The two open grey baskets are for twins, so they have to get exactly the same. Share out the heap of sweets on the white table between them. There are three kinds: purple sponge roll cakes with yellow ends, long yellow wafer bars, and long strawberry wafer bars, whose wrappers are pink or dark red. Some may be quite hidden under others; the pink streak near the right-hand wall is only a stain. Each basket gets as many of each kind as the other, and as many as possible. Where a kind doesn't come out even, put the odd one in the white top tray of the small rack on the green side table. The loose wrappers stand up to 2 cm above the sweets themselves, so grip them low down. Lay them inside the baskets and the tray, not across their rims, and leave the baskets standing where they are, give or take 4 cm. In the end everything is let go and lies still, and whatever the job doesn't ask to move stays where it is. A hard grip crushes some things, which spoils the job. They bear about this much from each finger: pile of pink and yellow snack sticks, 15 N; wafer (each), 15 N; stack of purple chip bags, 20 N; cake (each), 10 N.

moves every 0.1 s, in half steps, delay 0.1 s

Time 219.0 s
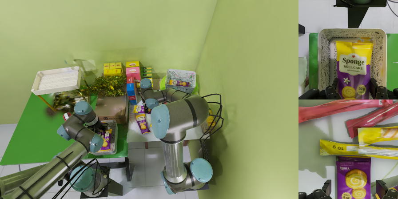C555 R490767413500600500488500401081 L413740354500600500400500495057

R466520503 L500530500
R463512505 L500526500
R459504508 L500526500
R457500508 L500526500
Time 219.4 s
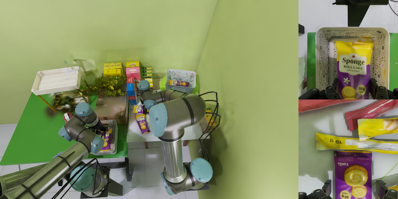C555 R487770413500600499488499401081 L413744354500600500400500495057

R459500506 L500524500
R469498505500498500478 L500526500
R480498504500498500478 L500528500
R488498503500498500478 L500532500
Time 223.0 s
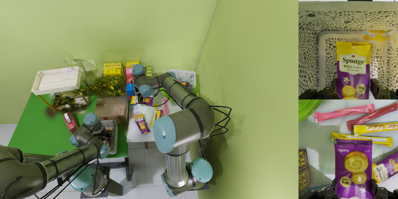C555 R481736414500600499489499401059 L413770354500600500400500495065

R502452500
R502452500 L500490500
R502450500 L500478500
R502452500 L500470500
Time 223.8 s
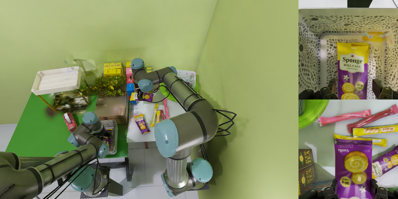C555 R481725414500600499489499401059 L413766354500600500400500495069

R502450500 L500454502
R502452500 L500456502
R502450500 L500456502500500500511
R502450502 L500454502500500500511
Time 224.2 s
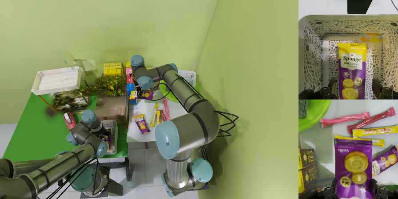C555 R481719414500600499489499401059 L413761354500600500400500495069

R502452502 L500456502500500500511
R502452500 L500454502500500500511
R502450500 L500454502500500500506
R502452500 L500456500
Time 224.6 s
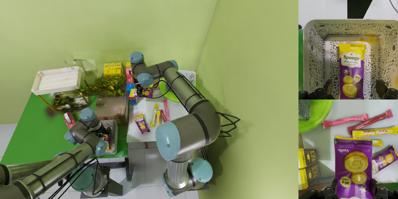C555 R481714414500600499489499401059 L413756354499600500400499495080

R502464500 L500466500
R502474500 L500476500
R502484500 L502486500
R502490500 L502490502
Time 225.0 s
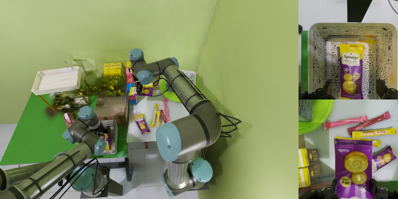C555 R481710414500600499489499401059 L413752354499600500400499495080

R502494500 L502494502
R502496500
hold
hold
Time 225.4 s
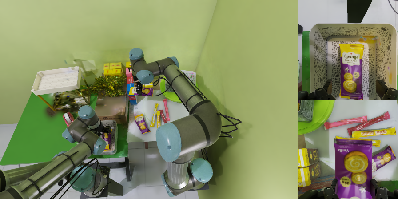C555 R481709414500600499489499401059 L413751354500600500400500495080

hold
hold
hold
hold
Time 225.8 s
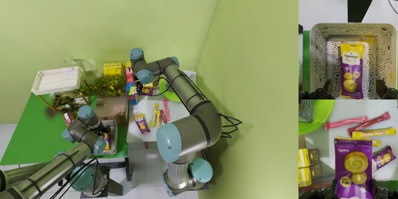C555 R481708414500600500489500401059 L414751354500600500400500495080

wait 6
R524506528
R595518599500504496500
R702536685501506494500
R691532674503506494500
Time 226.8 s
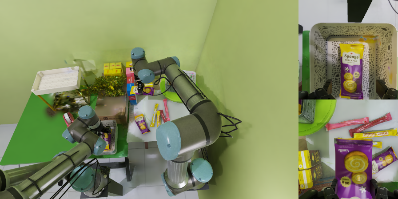C555 R485710418500600499488499401059 L413751354500600500400500495080

R656524637503506494500
R730538664501506492500
R684530623501506494500
R781546658499508492500
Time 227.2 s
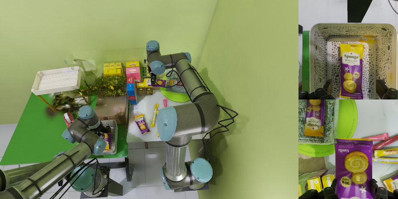C555 R508714438503600500486500401059 L413751354499600500400499495080

R726538619499506494500
R776546621499508494500
R709534585498506496500
R692532570498504496500
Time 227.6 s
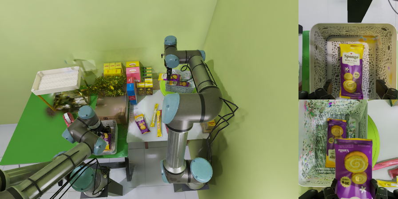C555 R537719454505600499483500401059 L413751354499600500400499495080

R631522544
R586514528
R549506516
R525502508
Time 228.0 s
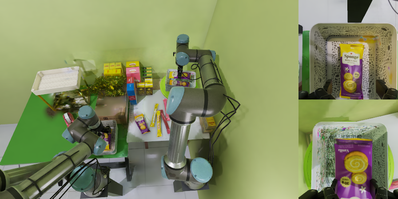C555 R556722461506600499482500402059 L413751354499600500400499495080

R512500505
R506500503
hold
hold
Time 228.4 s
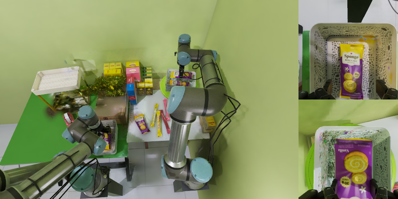C555 R557722461507600499482500402059 L413751354500600500400500495080

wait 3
L511498509
L545492534500494500500
L596486567500488500500
L660484601500482500500
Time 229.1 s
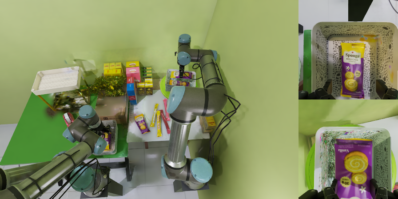C555 R557722461507600499482500402059 L415751356500600500400500494080

L722490625500476500500
L690496602500480500500
L726510601500478500500
L749528591500476500500
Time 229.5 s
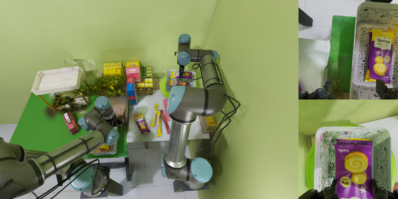C555 R557722461507600499482500402059 L436749369500600500401500486080

L703528569500480500500
L718542558500480500500
L703548543500482500500
L674546530500484500500
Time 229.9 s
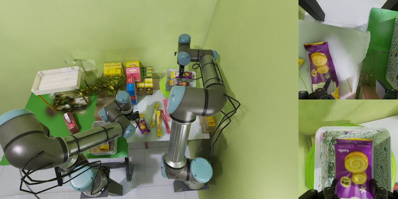C555 R557722461507600499482500402059 L462752378500600500403500477080

L625536517500488500500
L578524507500492500500
L542514502
L520506500
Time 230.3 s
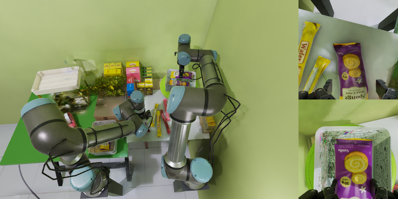C555 R557722461507600499482500402059 L479756381500600500404500472080

L510504501
L504502500
hold
hold
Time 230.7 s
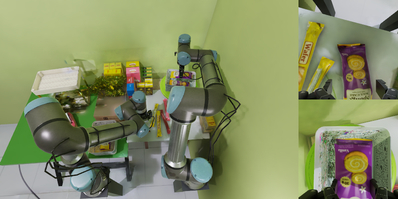C555 R557722461507600499482500402059 L481757381500600500404500471080

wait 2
R500504500 L496508500
R502510500 L496516500500496500500
R502514500 L492524497500492500500
R500518500 L490530497500488500500
R500520500 L488534497500486500500
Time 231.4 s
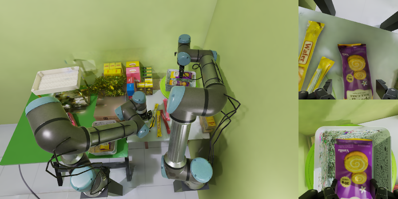C555 R557723461507600499482500402059 L481759381500600500405500470080

R500522500 L488534497500486500500
R502524500 L490536497500490500500
R502524502 L492536497500492500500
R502526502 L494536497
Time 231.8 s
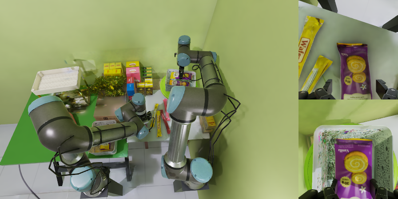C555 R557725461507600499482500402059 L480762381500600500406500465080

R502526500 L496536500
R502526500 L496536500
R500524500 L496536500
R500524500 L496536500
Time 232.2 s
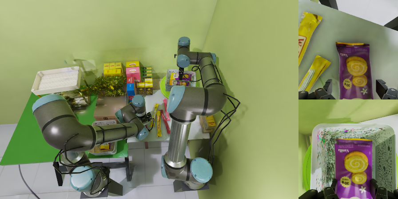C555 R557727461507600499482500402059 L480766381500600500407500464080

R500524500 L496536500
R500524500 L496528498498500500477
R500526500 L496520498498500500477
R502526500 L496512498498500500477
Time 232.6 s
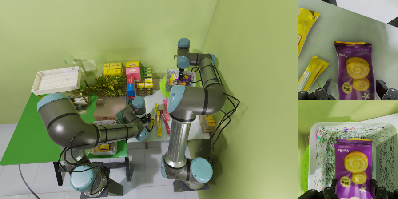C555 R557730461507600499482500402059 L480771381500600500407500464080

R502526500 L498508498
R502524500 L498504500500500502485
R502524500
R502524500 L498490500
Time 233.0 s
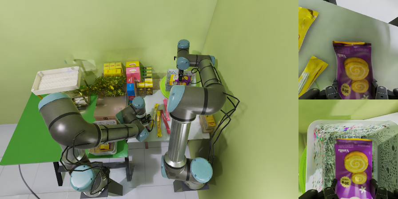C555 R557732461507600499482500402059 L480772381500600500407500464056

R500524500 L498478500
R500526500 L500466500
R500526500 L502456502
R500526500 L504454502
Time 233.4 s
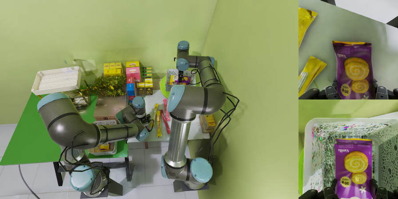C555 R557734461507600499482500402059 L479770381499600500407499464057

R500524500 L504452502
R500524500 L504450502
R500524500 L504450500
R500524500 L504450500
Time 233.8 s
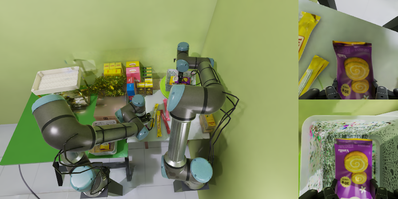C555 R557737461507600499482500402059 L479765381499600500407499464057

R500526500 L504450500
R502526500 L502450500
R502526500 L502450500
R502526500 L502450500
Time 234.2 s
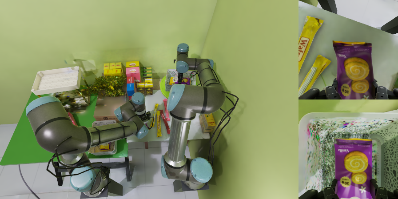C555 R557739461507600499482500402059 L479760380499600500407499464057

R502524498 L502450500
R500520498500502500512 L502450500
R500514498500502500512 L502450498
R500510500500502500512 L502448498
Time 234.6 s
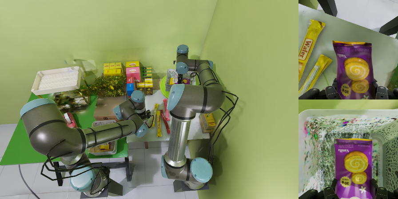C555 R557741461507600499482500402059 L479754380499600500407499464057

R500508500498502500512 L502448496
R500496500 L500450496
R502484500 L501450494
R502470500 L501450494
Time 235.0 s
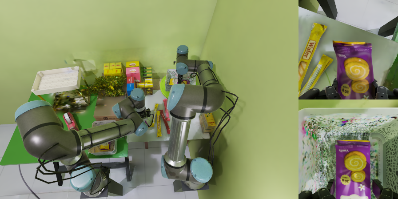C555 R557742461507600499481500402071 L479749380499600500407499464057

R502460500 L501450494
R502454500500500500470 L501450494
R502450502502500500470 L501450492
R502448502502500500470 L499450492
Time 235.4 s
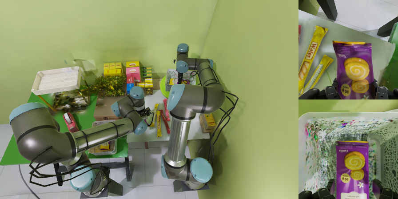C555 R557739461507600498481499402070 L479744379499600500407499464057

R502448502 L499450490
R500448502502500500486 L499450490
R500448500 L499452490
R500448500500506500500 L499452490
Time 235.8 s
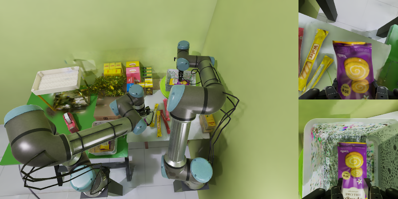C555 R557733461507600498481500402041 L478738378499600500407499464057

R500448500500514500500 L499452488
R500448500500528500500 L499452488
R502448500500540500500 L499452486
R502448500500550500500 L497452486
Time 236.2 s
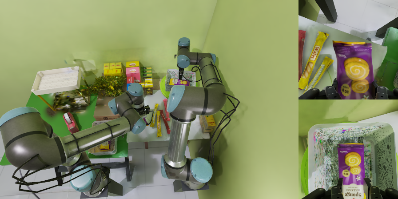C555 R557728461507600498475499403040 L478733376499600500407499464057

R500448500500556500500 L497452486
R502448500500558500500 L497452486
R500448500502558500500 L497452486
R500460500502544500500 L499462488
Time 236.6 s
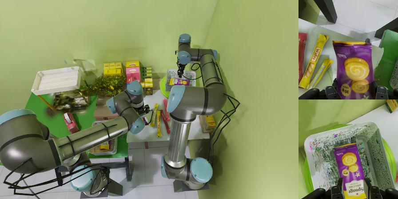C555 R557722461506600496455499411040 L478728374499600500407499464057

R500472500502530500500 L499472492
R502480500500518500500 L500482496
R502488500500510500500 L500488498
R502492500 L502492500
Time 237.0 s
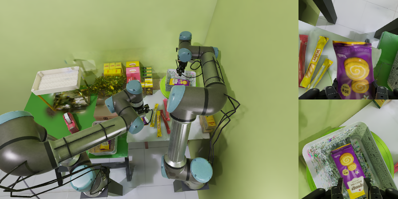C555 R557719461505600496441500419040 L477725373499600500407499464057

R500496500 L502494500
L502494500
hold
hold
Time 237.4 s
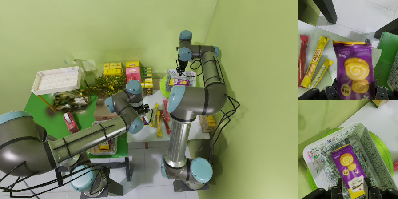C555 R557718461505600495439500421040 L477724373499600500407499464057

hold
hold
hold
hold
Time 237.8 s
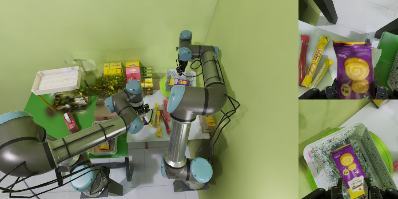C555 R557718461505600496440500420040 L477724373499600500407500464057

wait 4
L497500508500498500500
L489490533500490500500
L474478570500480500500
L451462616500466500500
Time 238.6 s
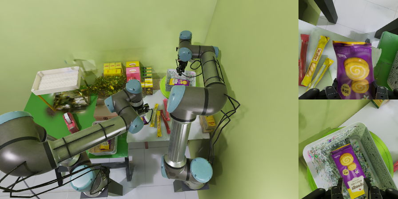C555 R557718461505600496440500420040 L477723375499600500408500462057

L423448664500452500500
L385436704500438500500
L400448670500448500500
L362444692500440500500
